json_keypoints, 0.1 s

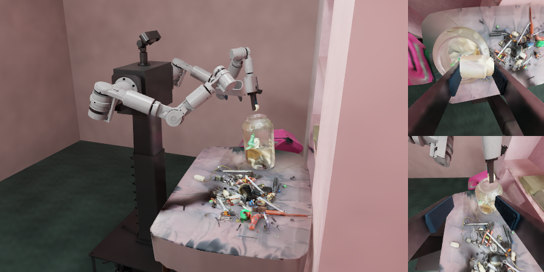R 463 97 460, -1 82 -58, 100 0 0, 69. L 537 301 362, 23 -15 -96, -3 -99 15, 43. Camera 950 -1676 919, -32 88 -34, 94 34 0
{"right": {"points": [464.2, -1.4, 529.6, 418.9, 96.4, 460.7, 507.8, 96.9, 460.2]}, "left": {"points": [510.0, 318.7, 477.7, 536.5, 269.7, 366.9, 538.2, 331.8, 357.6]}}

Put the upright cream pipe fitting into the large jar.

{"right": {"points": [464.2, -1.4, 529.6, 418.8, 96.4, 460.7, 508.0, 96.9, 460.2]}, "left": {"points": [512.7, 342.7, 466.9, 541.8, 306.4, 352.7, 542.6, 362.9, 349.0]}}
